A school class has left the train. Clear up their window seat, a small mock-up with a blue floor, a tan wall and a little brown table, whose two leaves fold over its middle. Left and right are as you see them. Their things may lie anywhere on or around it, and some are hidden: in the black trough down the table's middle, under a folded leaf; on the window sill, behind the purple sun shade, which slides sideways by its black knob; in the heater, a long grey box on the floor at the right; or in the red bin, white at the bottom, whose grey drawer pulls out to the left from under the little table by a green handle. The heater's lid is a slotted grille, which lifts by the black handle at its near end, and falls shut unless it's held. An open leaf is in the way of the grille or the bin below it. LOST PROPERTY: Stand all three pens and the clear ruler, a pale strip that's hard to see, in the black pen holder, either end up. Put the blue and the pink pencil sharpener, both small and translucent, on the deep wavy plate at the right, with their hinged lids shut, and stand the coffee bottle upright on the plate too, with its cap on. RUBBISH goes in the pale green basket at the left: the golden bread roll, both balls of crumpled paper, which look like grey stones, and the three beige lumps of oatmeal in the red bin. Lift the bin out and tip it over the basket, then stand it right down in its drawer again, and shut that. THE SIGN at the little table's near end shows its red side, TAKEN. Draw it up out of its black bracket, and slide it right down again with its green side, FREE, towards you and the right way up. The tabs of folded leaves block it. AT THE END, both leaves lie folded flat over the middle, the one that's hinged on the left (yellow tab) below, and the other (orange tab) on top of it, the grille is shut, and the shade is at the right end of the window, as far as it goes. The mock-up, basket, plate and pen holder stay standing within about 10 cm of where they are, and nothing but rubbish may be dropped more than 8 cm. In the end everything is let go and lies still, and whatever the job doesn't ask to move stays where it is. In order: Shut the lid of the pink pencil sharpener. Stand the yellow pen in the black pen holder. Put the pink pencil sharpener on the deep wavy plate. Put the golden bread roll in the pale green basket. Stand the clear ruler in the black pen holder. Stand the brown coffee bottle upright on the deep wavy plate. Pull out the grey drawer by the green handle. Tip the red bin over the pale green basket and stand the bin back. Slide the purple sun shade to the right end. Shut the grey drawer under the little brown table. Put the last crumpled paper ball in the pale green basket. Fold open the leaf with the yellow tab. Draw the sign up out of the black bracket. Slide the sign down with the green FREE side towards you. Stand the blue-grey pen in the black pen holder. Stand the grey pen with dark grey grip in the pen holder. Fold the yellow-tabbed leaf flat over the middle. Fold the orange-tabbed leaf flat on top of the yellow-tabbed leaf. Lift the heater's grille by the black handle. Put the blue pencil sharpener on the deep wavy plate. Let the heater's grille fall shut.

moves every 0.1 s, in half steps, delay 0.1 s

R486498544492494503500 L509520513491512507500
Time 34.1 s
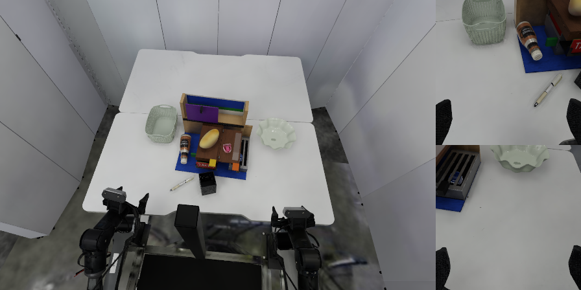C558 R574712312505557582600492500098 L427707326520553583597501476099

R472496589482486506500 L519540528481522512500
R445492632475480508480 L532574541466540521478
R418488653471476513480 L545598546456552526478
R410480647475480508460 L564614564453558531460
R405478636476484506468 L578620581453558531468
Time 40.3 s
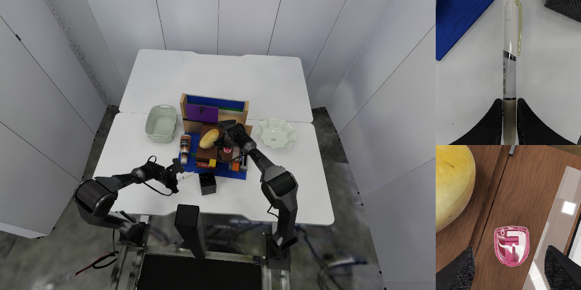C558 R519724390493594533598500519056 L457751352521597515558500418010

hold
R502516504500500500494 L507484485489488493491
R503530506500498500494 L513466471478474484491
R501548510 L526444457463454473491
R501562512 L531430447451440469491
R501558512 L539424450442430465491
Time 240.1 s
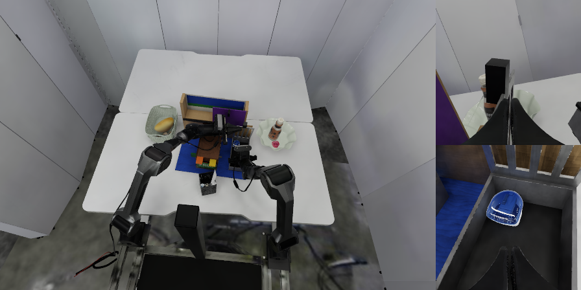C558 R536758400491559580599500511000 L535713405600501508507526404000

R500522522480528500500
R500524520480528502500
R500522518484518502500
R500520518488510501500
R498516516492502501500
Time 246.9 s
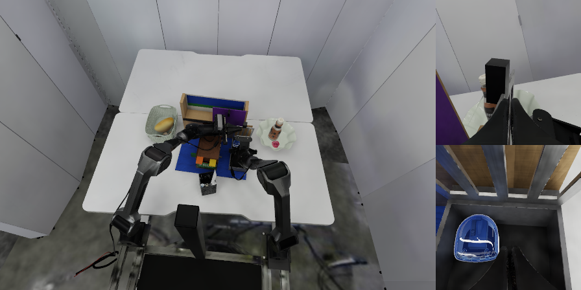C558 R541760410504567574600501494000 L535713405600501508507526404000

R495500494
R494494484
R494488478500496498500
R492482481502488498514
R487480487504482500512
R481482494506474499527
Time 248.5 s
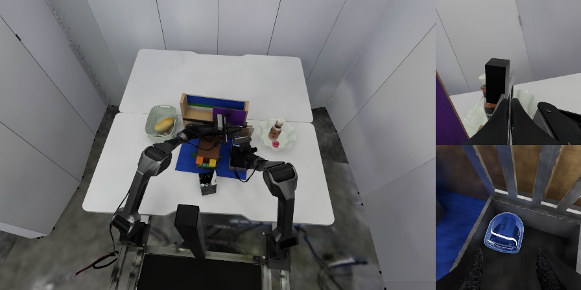C558 R536756408484563576598500521042 L535713405600501508507526404000

hold
hold
hold
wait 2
R498508498500506500500
R496514496500512500500
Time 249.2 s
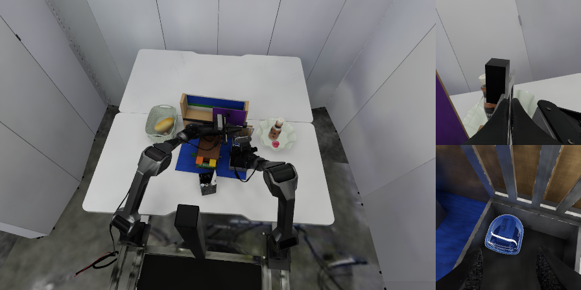C558 R536755408484563576598500521042 L535713405600501508507526404000

R494522499500518502500
R488530499500520502500
R488530505500514502500
R491524513502508500500
R494514521
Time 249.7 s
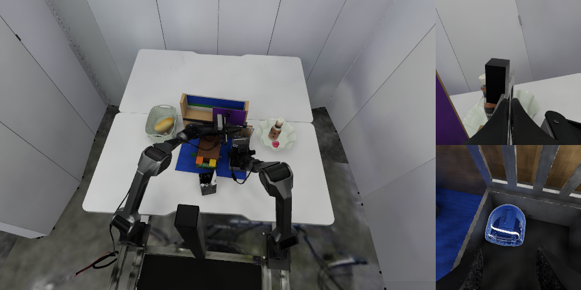C558 R535759407491563577599500512042 L535713405600501508507526404000

R498512520
R502512518
R502512516
R502510518
R502510518
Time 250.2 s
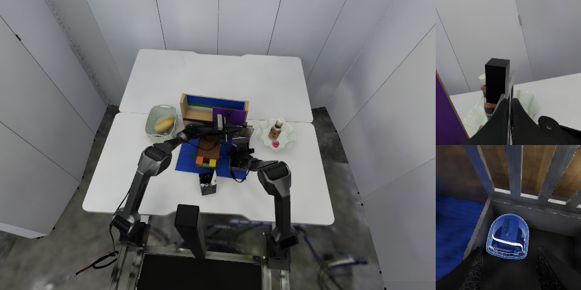C558 R535759410491562578599499512042 L535713405600501508507526404000

R500510518
R500510518
R500510518
R502510520
R502508520
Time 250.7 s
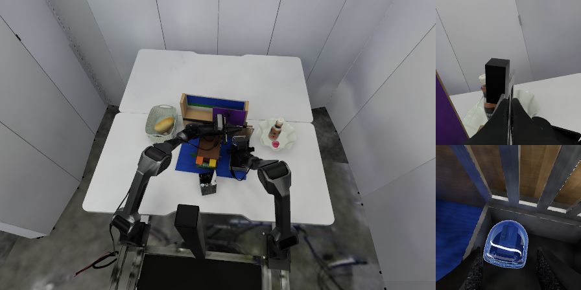C558 R535759412491563577599500512042 L535713405600501508507526404000

R502508522
R502508520
R502508520
R502508520
R502508520
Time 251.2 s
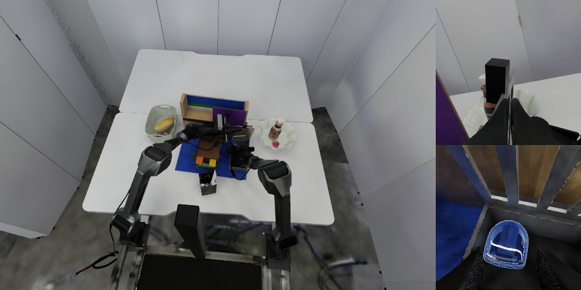C558 R535759412490564576599501512042 L535713405600501508507526404000

R502508520504504500460
R502508520504504500460
R508508521504504500466
R508508521504504500467
R508508521504504500467
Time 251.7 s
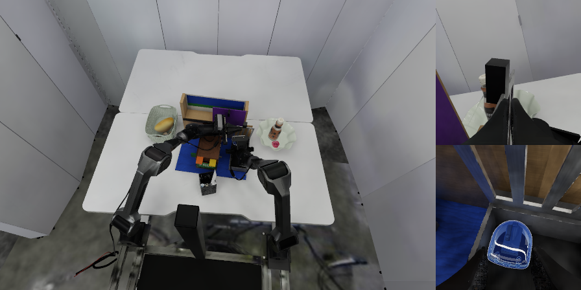C558 R534759412490564576599501512034 L535713405600501508507526404000

R510506517
R512504515
R513500505
R514498495
R516496480504504498469
R509498471502502498486
R506496459
R500486456
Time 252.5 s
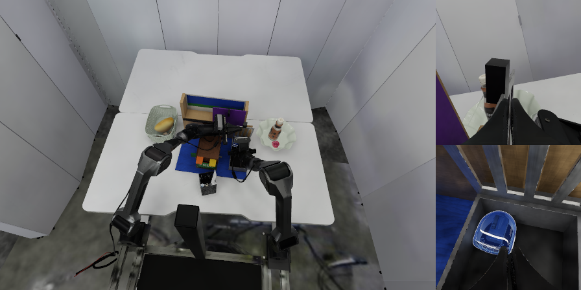C558 R537759408492564576600500510000 L535713405600501508507526404000

R496470456
R496460456
R496458460
R499458464
R497468474
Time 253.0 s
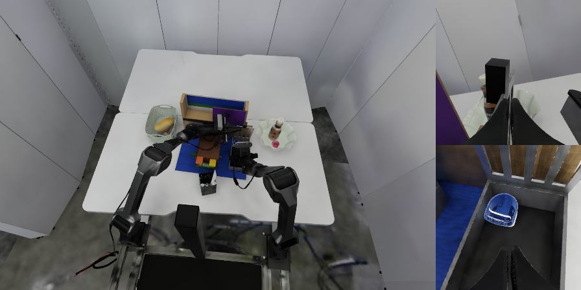C558 R537753399492564576599500511000 L535713405600501508507526404000

R498478482
R497488490
R498496496
hold
hold
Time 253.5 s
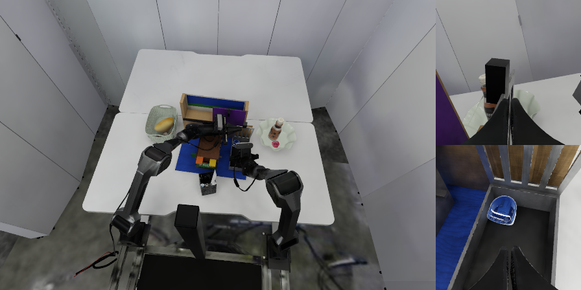C558 R537749396492563577599500510000 L535713405600501508507526404000

hold
R495508507500500500535
R493516515500500500535
R491526527500500502525
R488536539500500502506
R486538546
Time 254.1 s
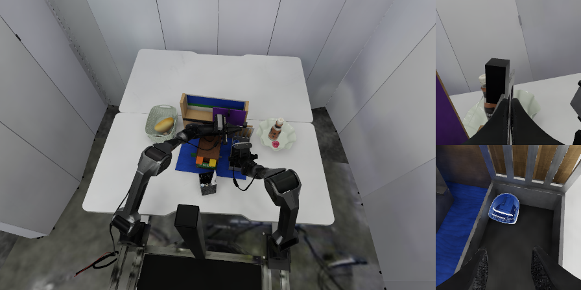C558 R536752397492564576599500511034 L535713405600501508507526404000

R489536547
R494528543
R498520538
R497516532
R499514530
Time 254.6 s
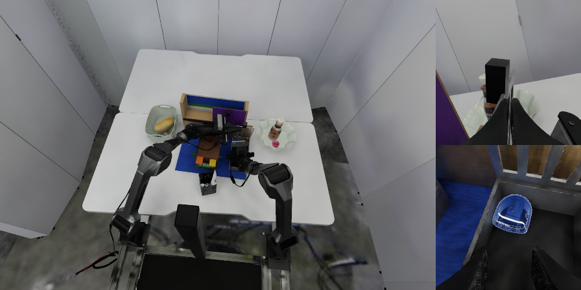C558 R534759404491564576599500512034 L535713405600501508507526404000

R499512528
R501510528
R501506526
R500504524
R500504520
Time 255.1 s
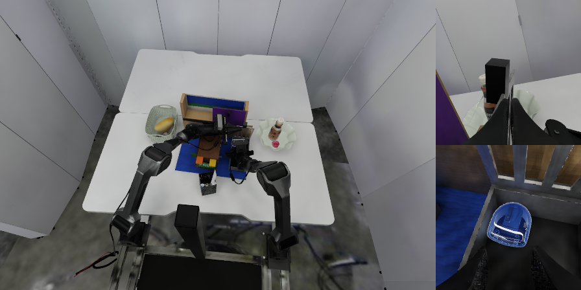C558 R534760408492564577599501510034 L535713405600501508507526404000

R500504518
R497506514
R497506510
R497506508
R497506506
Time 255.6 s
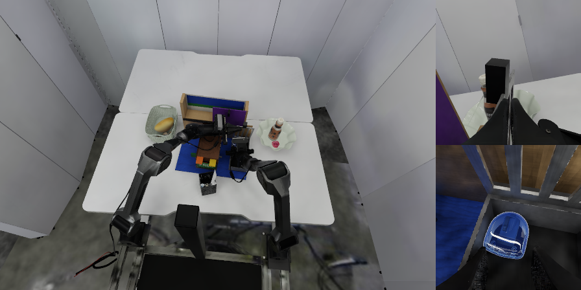C558 R534760410492563577600501509034 L535713405600501508507526404000

R497506506
R499506506
R498504504
R498504502
R498504500
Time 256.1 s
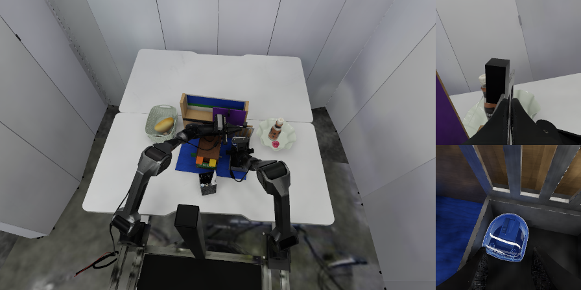C558 R534760411492563577600501510034 L535713405600501508507526404000

R498504500
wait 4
R496502500
R494504501
R494504503
R494504505
R494502505
R494502505
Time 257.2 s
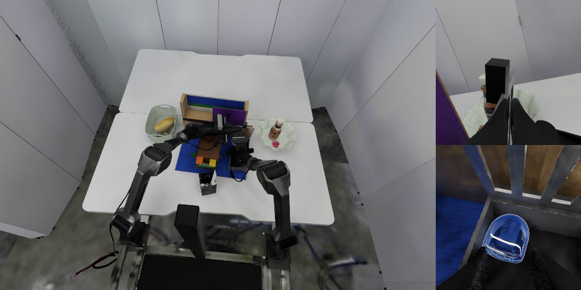C558 R534760411492563577599500511034 L535713405600501508507526404000

R494504505
R494504505
R496502504
R496504502502506502500
R498504502502506502500
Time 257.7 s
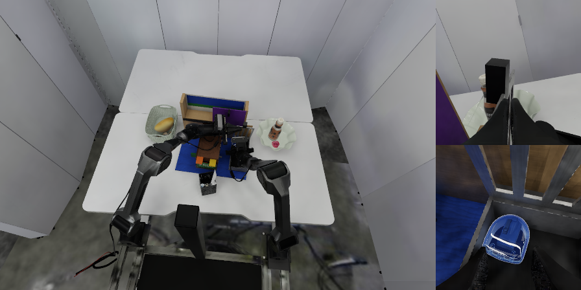C558 R534760411491563577599499512034 L535713405600501508507526404000

R500504502502508504500
R502504502500510504500
R504504502500512504500
R504504500500514504500
R506504499500514504500
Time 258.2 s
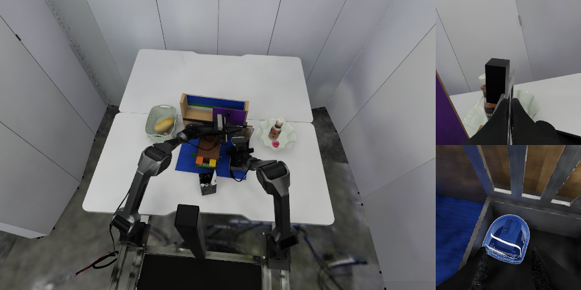C558 R535760411493563577599498510034 L535713405600501508507526404000

R508504499500516504500
R508504499502514504500
R508504499502514504500
R508504497500512504500
R508502495500512504500
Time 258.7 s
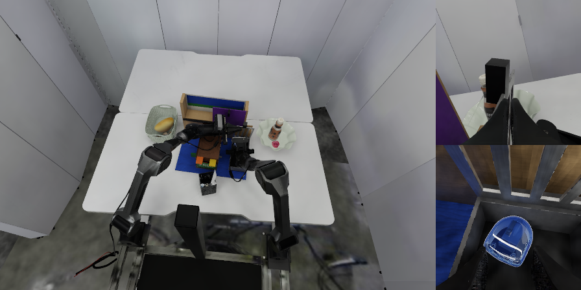C558 R536761411498563578600499503034 L535713405600501508507526404000

R508502495500512502500
R508502495500510502500
R506502495500508500500
R506502495500506500500
R504502496
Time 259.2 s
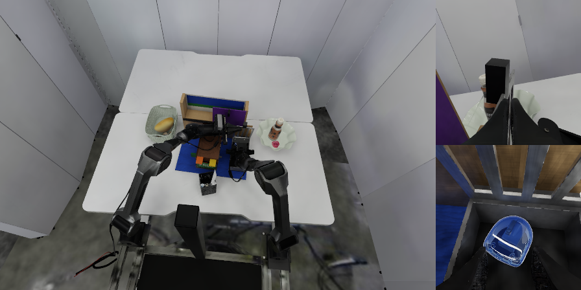C558 R537761411501563578600500498034 L535713405600501508507526404000

R504502496
R504502496
R502502496
R502502496
R502502496
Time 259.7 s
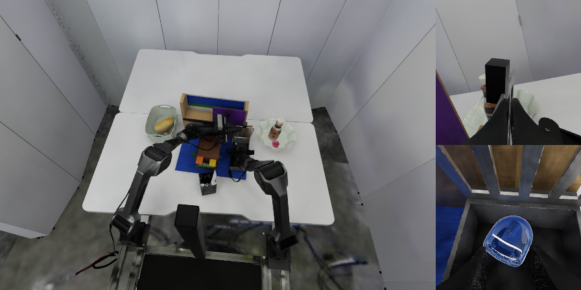C558 R537761411503562578600501496034 L535713405600501508507526404000

hold
hold
hold
hold
hold
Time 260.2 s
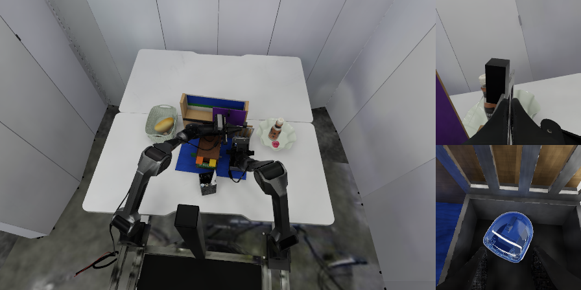C558 R537761410503563578600500496034 L535713405600501508507526404000

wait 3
R500496498
R500494496500500500514
R499492494500500500514
R499490494500500500513
R499490494500500500513
R500490496500500500513
R500488496500500500513
R499490494500500500513
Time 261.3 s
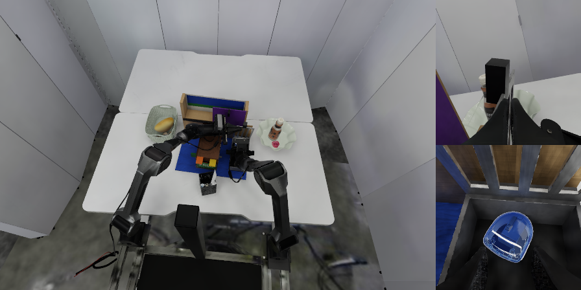C558 R537761410503563578600500496034 L535713405600501508507526404000

R499490494500500500513
R500490498500500500513
R500488502500500500513
R501488508500500500513
R499488514500500500513
R500488518502500500513
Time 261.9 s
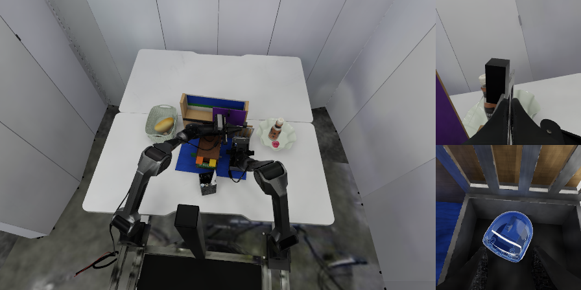C558 R537762410503564577600500496034 L535713405600501508507526404000

R500486524502500502513
R501484528504500502513
R499484532504500502513
R501484532504502502511
R503484532506504501511
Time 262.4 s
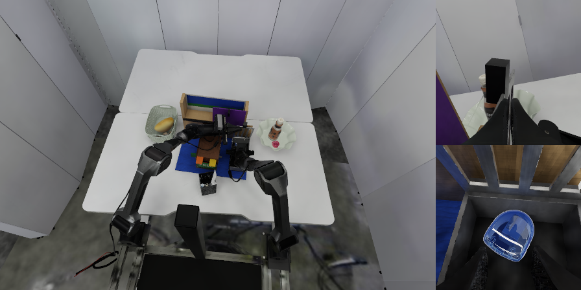C558 R537762410503565576600499496034 L535713405600501508507526404000

R507484531508506501510
R509482531508508503510
R511482531508508503508
R511482531510510503508
R513482529510510501508
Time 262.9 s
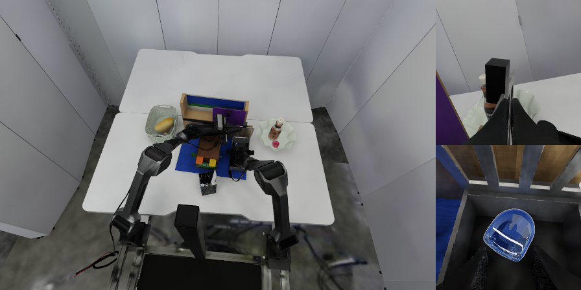C558 R537762410503566575600499496034 L535713405600501508507526404000

R513482531510510501508
R513482531510510501508
R511482531510508501508
R511482531510508501508
R511482529510508503508
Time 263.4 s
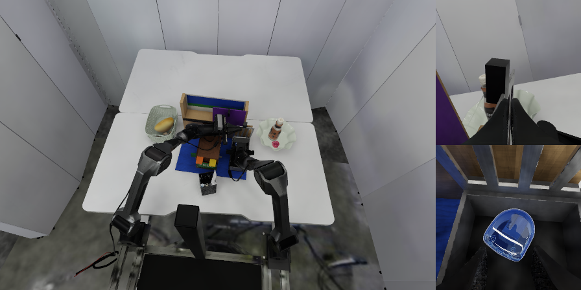C558 R537762410504567574600499496034 L535713405600501508507526404000

R513482529510508503508
R513482529510510503508
R511482531510510503508
R511482529510508503508
R511482529510508503508
R513482531510510503508
R513482531510510503508
R511482529510508503508
R511482529510508503508
R510484525510508503508
R510486521508508501508
R507488513506506501508
R505492506504502502508
R502494502502502500508
R502496496502502500508
R502496496500500500508
R504496496500502500508
R504496496500502500508
R504496496500502500508
R504496496500502500491
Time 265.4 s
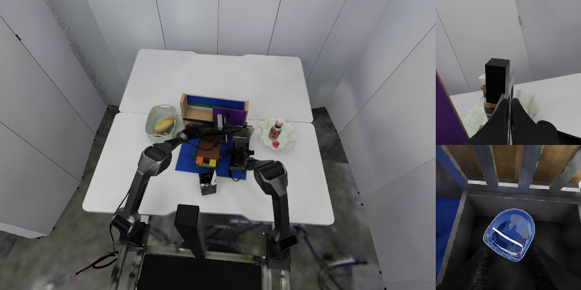C558 R537762410504567574600499496034 L535713405600501508507526404000

R504496496500502500491
R504494496500502500493
R502494500
R500494502
R500500500
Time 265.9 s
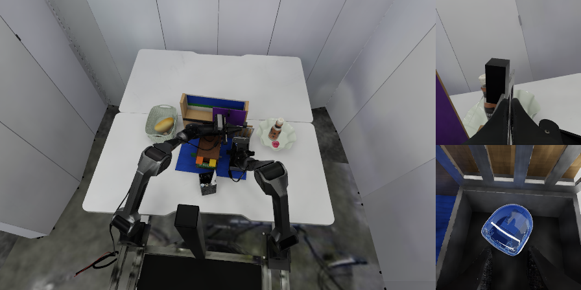C558 R538762409505567574600499494026 L535713405600501508507526404000

hold
hold
hold
hold
hold
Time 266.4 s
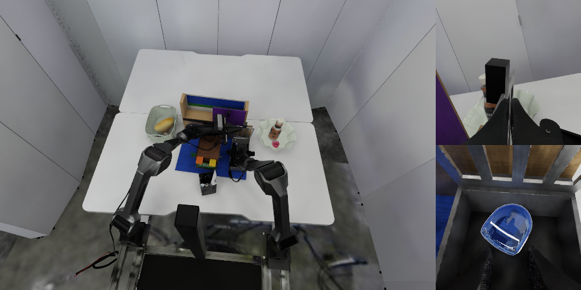C558 R538762409505567574600499494026 L535713405600501508507526404000

hold
hold
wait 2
R500498500498498500500
R498494502498496500500
R496490502498492500500
